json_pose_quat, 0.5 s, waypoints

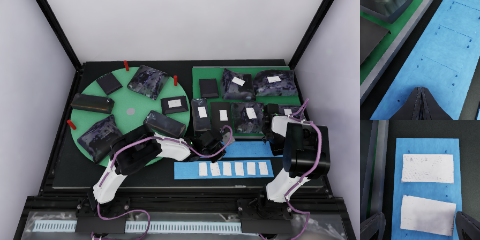R 262 -422 24, 3 -54 -84, -100 -5 0, 67. L 251 -168 16, 35 -64 -69, -88 -47 0, 0. Camera -166 -7 965, 51 2 -86, 2 -100 -2
{"right": {"position": [0.262, -0.422, 0.024], "rotation": [0.195, 0.694, -0.661, 0.207], "gripper": 0.067}, "left": {"position": [0.251, -0.168, 0.016], "rotation": [0.202, 0.789, -0.471, 0.340], "gripper": 0.000}}

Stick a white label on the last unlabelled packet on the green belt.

{"right": {"position": [0.256, -0.425, 0.024], "rotation": [0.209, 0.689, -0.663, 0.204], "gripper": 0.066}, "left": {"position": [0.247, -0.163, 0.006], "rotation": [0.194, 0.793, -0.477, 0.324]}}
